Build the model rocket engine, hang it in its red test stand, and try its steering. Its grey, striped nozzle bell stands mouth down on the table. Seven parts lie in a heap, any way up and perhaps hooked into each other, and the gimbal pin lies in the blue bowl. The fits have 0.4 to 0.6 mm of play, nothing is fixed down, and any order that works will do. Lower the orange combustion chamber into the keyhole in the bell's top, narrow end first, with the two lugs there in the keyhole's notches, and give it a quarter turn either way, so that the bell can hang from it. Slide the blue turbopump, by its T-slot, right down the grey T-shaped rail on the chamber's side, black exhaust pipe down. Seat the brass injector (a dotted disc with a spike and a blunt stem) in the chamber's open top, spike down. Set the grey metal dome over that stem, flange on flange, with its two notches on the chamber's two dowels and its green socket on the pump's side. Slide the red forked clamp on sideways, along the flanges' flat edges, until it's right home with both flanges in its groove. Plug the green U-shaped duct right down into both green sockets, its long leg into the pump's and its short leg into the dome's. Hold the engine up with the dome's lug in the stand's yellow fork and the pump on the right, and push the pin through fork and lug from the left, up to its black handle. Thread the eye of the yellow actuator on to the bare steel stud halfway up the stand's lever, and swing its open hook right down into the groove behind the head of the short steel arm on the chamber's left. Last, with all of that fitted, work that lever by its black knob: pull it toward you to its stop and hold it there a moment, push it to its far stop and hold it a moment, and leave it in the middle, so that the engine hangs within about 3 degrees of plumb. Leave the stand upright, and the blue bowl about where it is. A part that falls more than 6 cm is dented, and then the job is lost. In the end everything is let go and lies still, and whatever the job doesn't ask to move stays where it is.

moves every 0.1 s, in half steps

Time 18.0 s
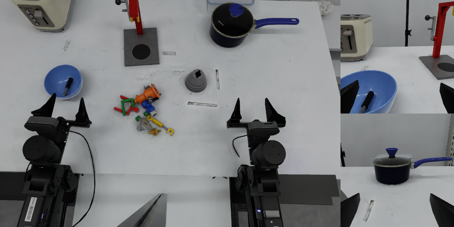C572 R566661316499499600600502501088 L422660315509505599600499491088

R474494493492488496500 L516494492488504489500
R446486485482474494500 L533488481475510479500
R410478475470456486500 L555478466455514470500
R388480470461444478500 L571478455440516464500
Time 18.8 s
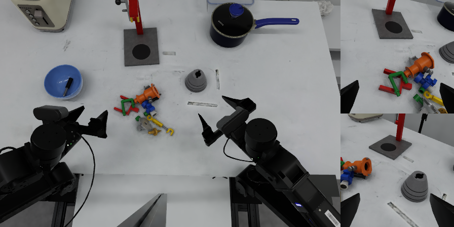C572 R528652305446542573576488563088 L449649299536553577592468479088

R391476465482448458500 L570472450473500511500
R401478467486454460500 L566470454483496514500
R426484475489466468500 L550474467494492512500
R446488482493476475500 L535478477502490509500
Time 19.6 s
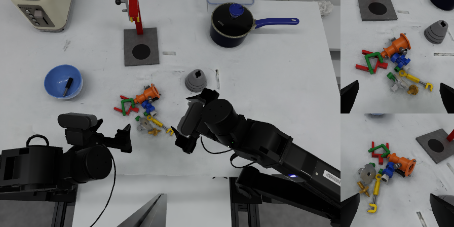C572 R508647298441565549547478586088 L464643289531564571595475481088

L495496507
L497496505
L498498504
hold
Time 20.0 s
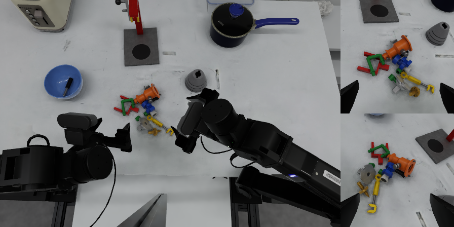C572 R507647298441564549547478585088 L464642289530563572595476482088

hold
hold
R495514519490490488482
R491530536481482474482
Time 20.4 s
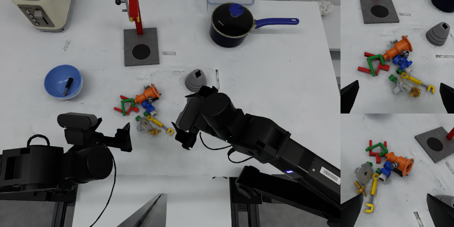C572 R507648302444569546544478587076 L464642289530563572595476482088

R483554552462464469491
R481568562448450470500
R477574567438444491500
R477572563434442507500
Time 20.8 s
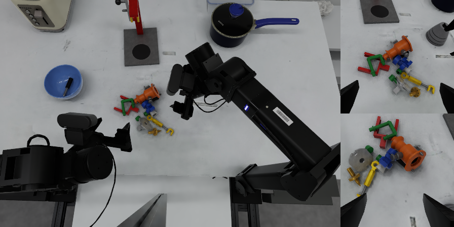C572 R503660318448585506518505598071 L464642289530563572595476482088

R474566563437448533500
R472562561438456551500
R473550556448470560500
R472542548455482562500
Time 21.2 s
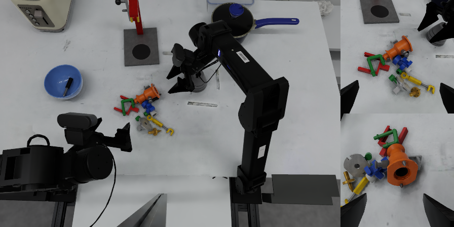C572 R499674333430562465490540591071 L464642289530563572595476482088

R464528516471490544500
R459522487483496527500
R466504481493498513500
R482500491494500508500
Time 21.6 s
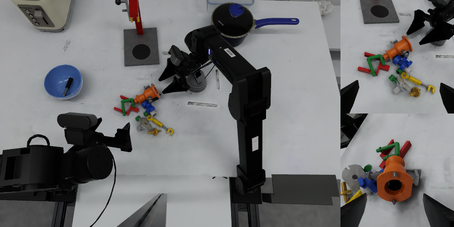C572 R493678333423548458480544587071 L464642289530563572595476482088

R499496498494502502500
R500496497494502502500
R499498496494502502500
R501498494494502502500
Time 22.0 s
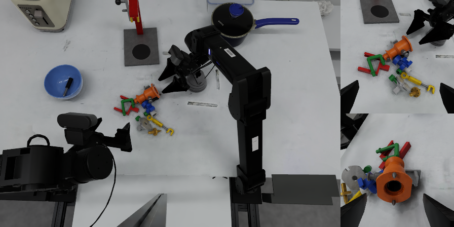C572 R493678333423547458480545587071 L464642289530563572595476482088

R500496497494502502500
R500496497
hold
hold
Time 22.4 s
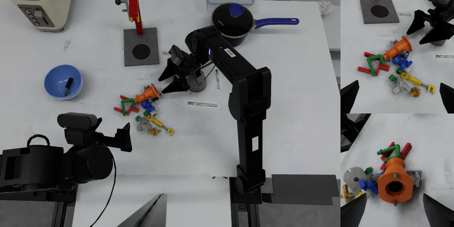C572 R493678333422546458480546586071 L464642289530563572595476482088

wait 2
R487508493
R476516486
R467518485
R469516487
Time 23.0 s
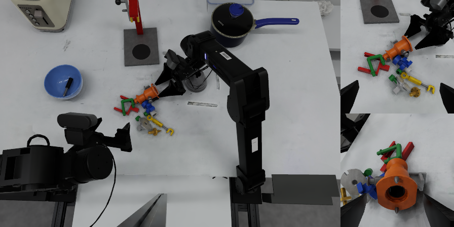C572 R489681330422546457480548586071 L464642289530563572595476482088

R477510493
R483508498
R490504500
R496500501
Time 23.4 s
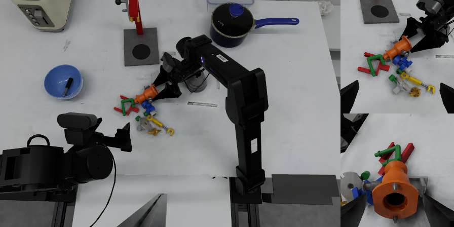C572 R486682329422546457481547586071 L464642289530563572595476482088

R498498501501500502460
R498498501501500502460
R498498501501500502460
R498500501501500502460
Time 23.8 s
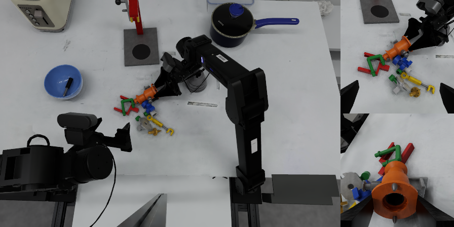C572 R486682329422546457481547586050 L464642289530563572595476482088

R498500501501500502460
R498498501501500502460
R498478501
R500460500
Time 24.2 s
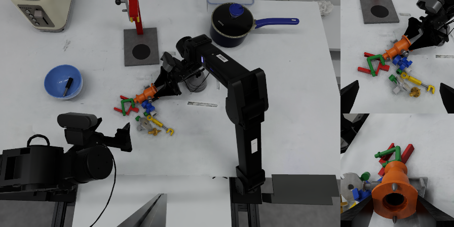C572 R486681329422546458481547586050 L464642289530563572595476482088

R499446498
R499446496
R501468494
R502486496
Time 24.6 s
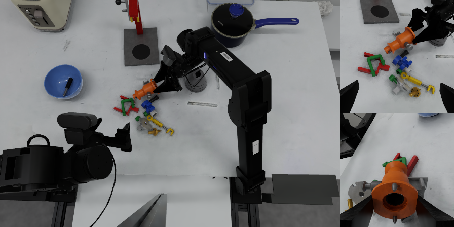C572 R486673329422546458481546587050 L464642289530563572595476482088

R500496497
R499496498
R499496498
hold
hold
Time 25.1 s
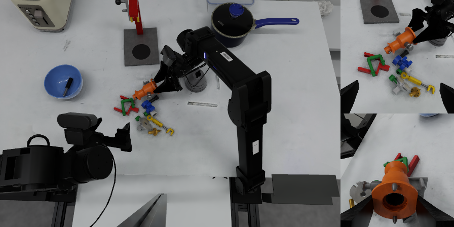C572 R486673329422546458481547586050 L464642289530563572595476482088

hold
hold
R520494512499502496490
R543492524499506493490
R577492538497512487490 L522510511510510510468
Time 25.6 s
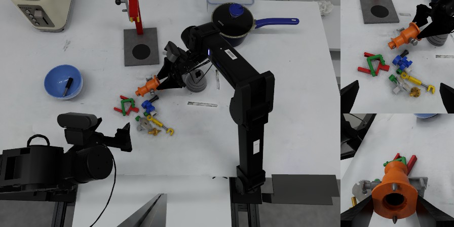C572 R491670332421547460484547587050 L464643290530562572595477481082

R599494543495516481490 L543520521520520522468
R600490534495518478490 L574534537536532538481
R596490523494520477490 L593540548546540547500
R583486497494526474490 L604542552551542556500
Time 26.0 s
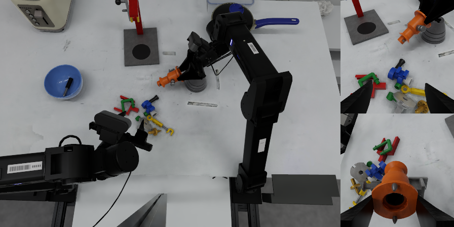C572 R509668338423556469502551586050 L478651297529554579592508461057

R572480477496534473490 L608538554552542558500
R541486459497536474490 L608536554554536559500
R514494447497536477490 L607536552552532561500
R491500445496530483490 L592530546545526556500
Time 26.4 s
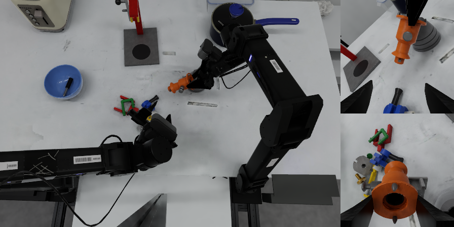C572 R516665328427566482527552581050 L497661306529539588568556453057

R482500450499526486490 L578522542539520548500
R481502461500522490490 L557512544524512527500
R482502468501520492490 L538510547512506511500
R491502489502512493490 L521504529
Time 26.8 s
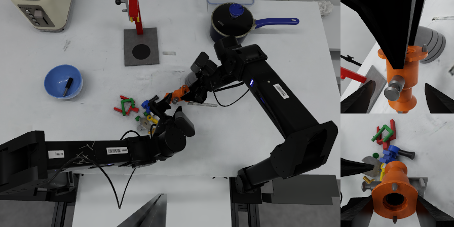C572 R512664319429570489539551577050 L505664315527531591555573459057

R500502503502506496490 L515502509
R503502510503504497490 L512502498
R502502509 L510502497
R502502509 L509504498
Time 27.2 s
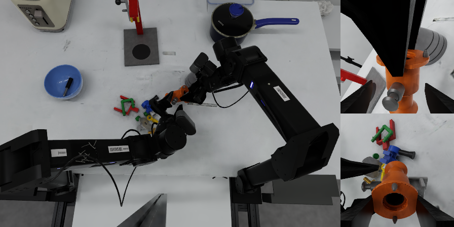C572 R512664319430570490540551576050 L506664316528531591554573459057

R504502507 L509504498
R502502506 L506502498
R503502503 L504502499
hold
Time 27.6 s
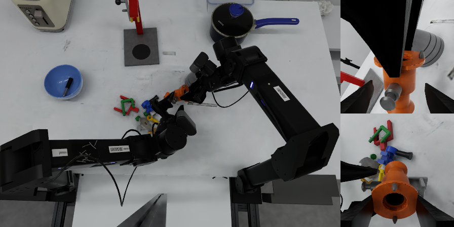C572 R512665320430571491541550576050 L507665315529531591554573458057

hold
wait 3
L503504510
L505506519
L505508522
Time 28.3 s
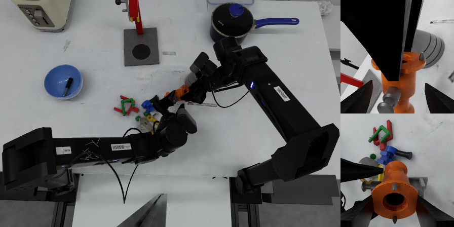C572 R512665320430571491541550576050 L508666318529531590554572458057

L504506517
L503506513500498500500
L503504513
L504504515
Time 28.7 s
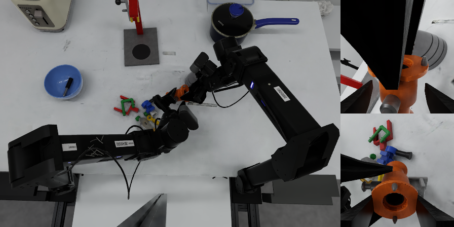C572 R512665320430571491541550576050 L508667320528531591555572458057

L503504516
L502504512
L501502504
hold
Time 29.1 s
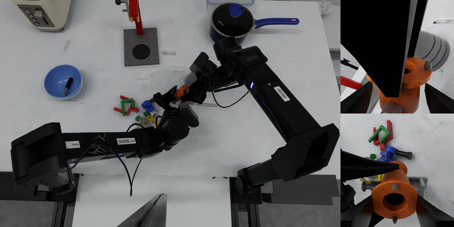C572 R512665320430571491541550576050 L509667322528531591555572458057

L500500500500500503460
L500502500500500503460
L498502501500500503460
L498502501501500502461
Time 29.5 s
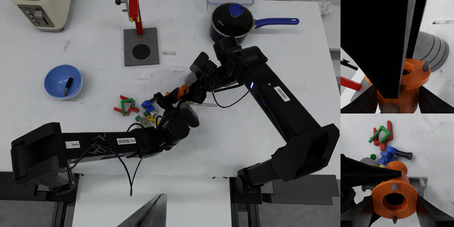C572 R512665320430571491541550576050 L509667322529531591555572458040

L498502501501500502461
L498500501500500500461
L497500500
hold
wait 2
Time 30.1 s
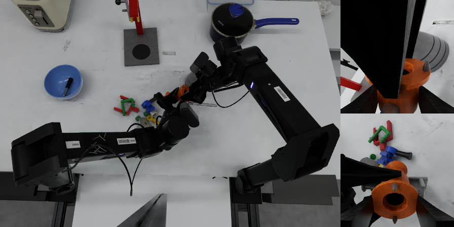C572 R512665320430571491541550576050 L509667322529531591555572458040

R500500500500500500518
R500500500500500500518
R500500500500500500515
L504492502
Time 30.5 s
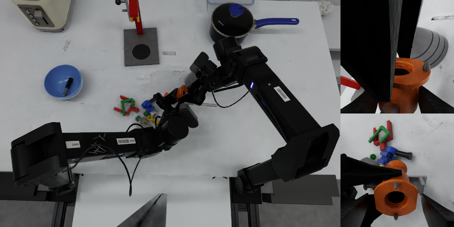C572 R512665320430571491541550576067 L508668322528532590553573457040

L504492502
L504492502
L503494500
L503496500
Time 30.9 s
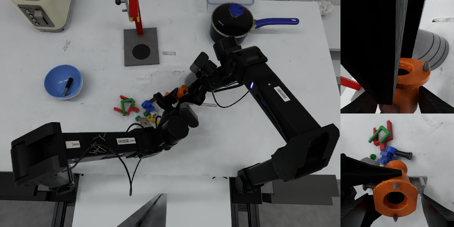C572 R512665320430571491541550576067 L509668322528532590554573458040

hold
R514486501
R529470504
R544468510509492505521
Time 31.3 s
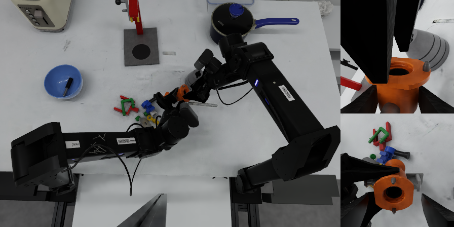C572 R516661321430571493541549577072 L509668322529532591554573458040

R553476514517484512521
R556504527536470525511 L510478515503492485490
R553526540552460535500 L520454530505484468490
R552538545567460538500 L533434553509474444490
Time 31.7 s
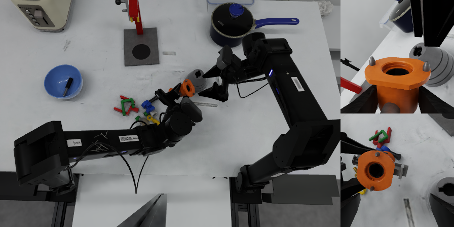C572 R527662327420560496521534592087 L512661326527526593566565462040

R549536545576464539500 L539432567510470430490
R548532546582470537500 L542448571511470422490
R548532546585476534500 L542464571511470419490
R544528541584482530500 L542488564511474424490
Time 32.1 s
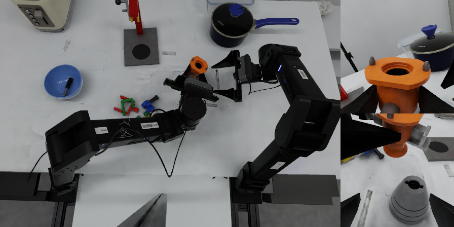C572 R537669336408539507503488599087 L522652339517507598595525481040

R542526538580488525500 L538504559512478429490
R531520529564494518500 L523530538507486455490
R522516521549496512500 L510548518502492477490
R508508509526498507500 L502536506501498494490
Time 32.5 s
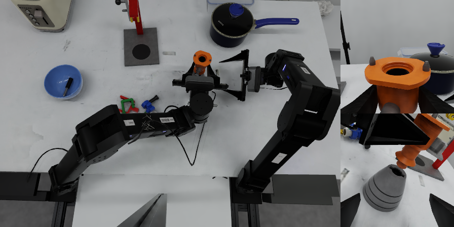C572 R543672342405525516502452588087 L526656346510499600600499490040

R501506502508500504500 L501518502
L500506500
L500510500
L500510500
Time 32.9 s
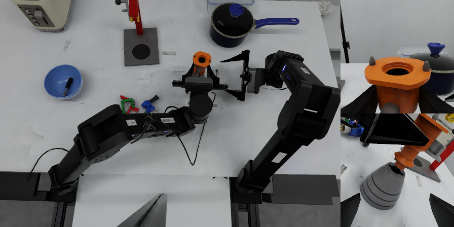C572 R543673342404524517502449586087 L526656346509498600600498491040

L501508502
L501508502
L500506500
hold
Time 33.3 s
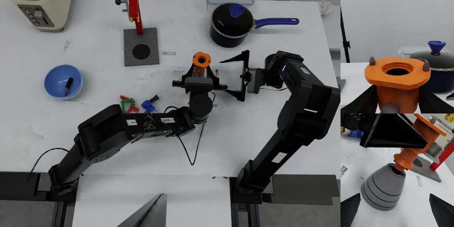C572 R543673342404524517503450587087 L526657346509499600600499491040

hold
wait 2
L502500499499500498490
L502500499497502497490
hold
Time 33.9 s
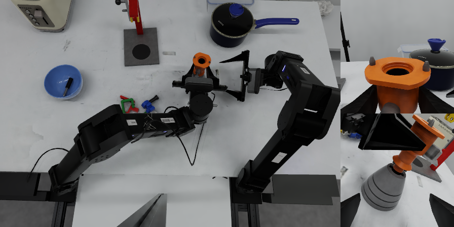C572 R543673342404524517503450587087 L526658346510500600600500490040

L500496500
L500494500
L500496500
hold
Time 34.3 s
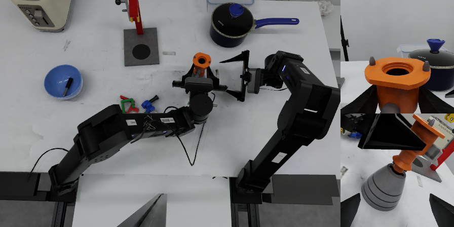C572 R543673342404524517503450587087 L526658346510500599599499490040

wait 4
L500502500
L500504500
L500504500
L500506500
L500508500
L500512500
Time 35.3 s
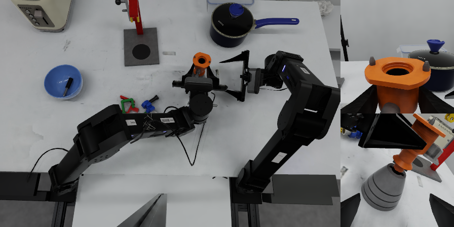C572 R543673342404524517503451587087 L526658346510500599599498490040

L500516500
L500518500
L501514502
L501510502
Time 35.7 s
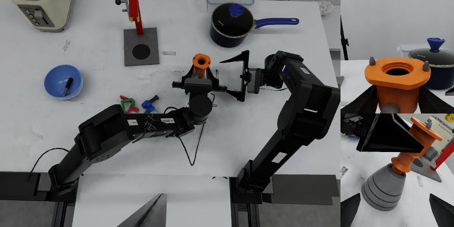C572 R543673342404524517503451587087 L526659346510500599599498490040

L500508500
L500506500
L500506500
L500506500
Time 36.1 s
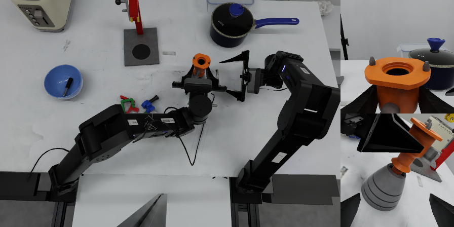C572 R543673342404524517503451587087 L526659346510500599599498490040

L500506500
L500506500
L502506499
L502504499
L502504499
L502504499
L502504499
L502504499
hold
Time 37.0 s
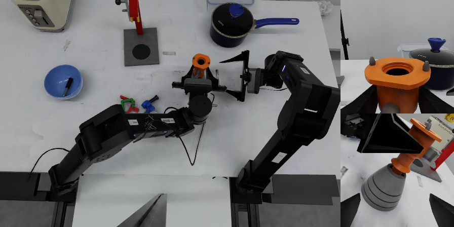C572 R543673342404524517503451587087 L526660346510500599599498490040

hold
L500496500
L498488501
L498488501
L498496501
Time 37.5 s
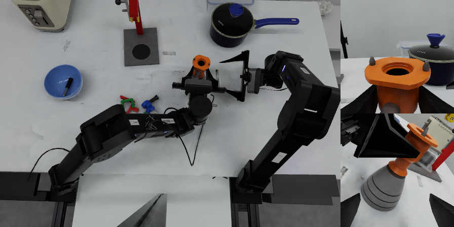C572 R543673342404524517503451587087 L526661346511501599599499489040

L500502500503498497490
L500504500
L500512500
L500514500501496502490
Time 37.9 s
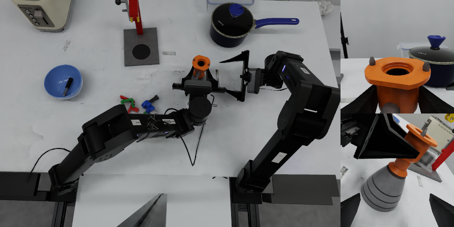C572 R543673342404524517503451587087 L526662346510499600599498490040

L500512500
L500508500
L500504500
hold
L498504501
L498504501
L500504500
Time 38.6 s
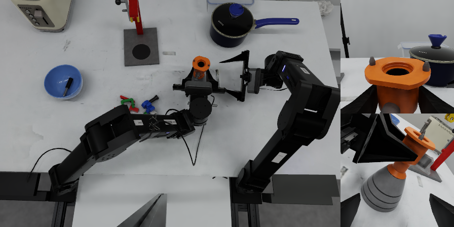C572 R543673342404524517503451587087 L526663346509499600600498491040

hold
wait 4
L503502500500516503490
L505504503501530504490
L505504503501540504490
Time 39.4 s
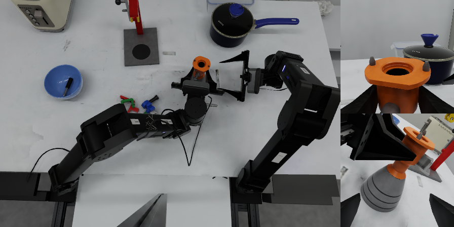C572 R543673342404524517503451587087 L527663345520498598598499480040

L507502502500544503490
L507504502500544503490
L504504502500542500490
L504502499500542500490
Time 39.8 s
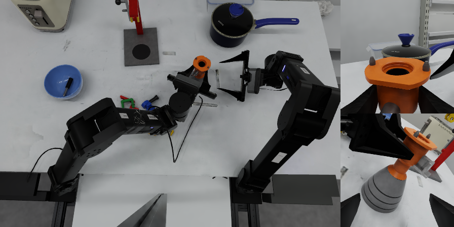C572 R543673342404524517503451587087 L528663345546498589589500454040

L504504499500542503490
L503504497500542503490
L503504497500542503490
L503504497498540501490
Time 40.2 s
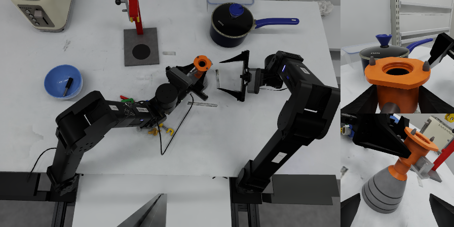C572 R543673342404524517503451587087 L528663345568498574574500432040

L502504496498540501490
L501504494500540503490
L501504494500540503490
L501504494500540503490
